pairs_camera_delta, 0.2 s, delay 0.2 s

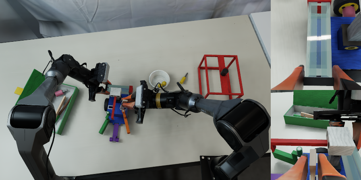R -41 47 773, -91 7 40, 10 -92 38, 6. L -118 -7 869, 59 37 72, -10 92 -38, 31. Camera 867, -4 -39 -92

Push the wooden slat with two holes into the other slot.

R: position x=+2 y=+1 z=+3 rotation rx=+0.2 ry=+0.2 rz=+0.2 grip=-6 | L: position x=+0 y=+0 z=+0 rotation rx=-0.1 ry=+0.0 rz=-0.1 grip=-31
